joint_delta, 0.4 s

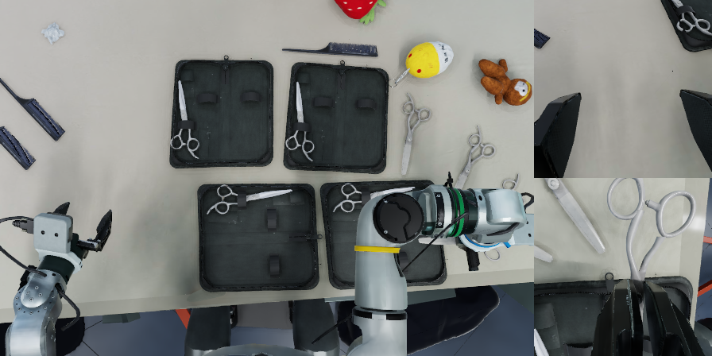R joints -102 -23 -101 2 -104 80 9, 161 -378 65, -11 -22 -97, -99 4 10, 11. L joints 27 57 47 -32 -58 50 -13, 267 273 92, 81 -22 -54, -26 -97 0, 70. Camera 152 -9 845, 19 -4 -98, -9 -100 2

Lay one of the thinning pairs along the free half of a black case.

R427722490267460464521489
